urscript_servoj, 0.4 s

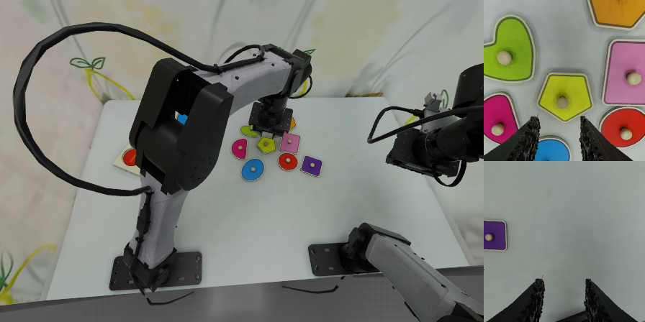R joints -23 56 59 -75 1 1, 174 -304 173, 28 -13 -95, -41 -91 0, 33. L joints -42 122 101 -62 -2 -25, 332 -56 62, 11 -5 -99, -29 -96 1, 34. Camera -29 58 578, 47 -6 -88, -6 -100 4
servoj([-0.4028, 0.9711, 1.0323, -1.3092, 0.0107, 0.0094]) # right
rq_move(166) # right
servoj([-0.7248, 2.1273, 1.7588, -1.0825, -0.0362, -0.4360]) # left
rq_move(164) # left

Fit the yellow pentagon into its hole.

servoj([-0.4940, 0.9695, 1.0514, -1.2772, -0.0358, -0.1114]) # right
rq_move(162) # right
servoj([-0.7371, 2.1403, 1.7426, -1.0370, -0.0752, -0.4609]) # left
rq_move(162) # left
